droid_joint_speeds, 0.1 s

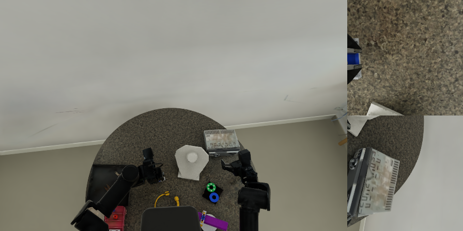R joints 11 -11 -15 -116 6 48 35, 462 -330 171, 78 22 -58, 27 -96 0, 107. L joints -23 19 -41 -80 116 44 76, 382 49 68, 3 -17 -99, 21 -96 17, 17. Camera 48 -6 1388, 48 -3 -88, -4 -100 1

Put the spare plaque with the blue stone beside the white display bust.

[0.00, 0.00, 0.00, 0.00, 0.00, 0.00, 0.00, 0.00, -0.25, -0.02, -0.39, 0.37, 0.01, -0.22, -0.37, 1.00]
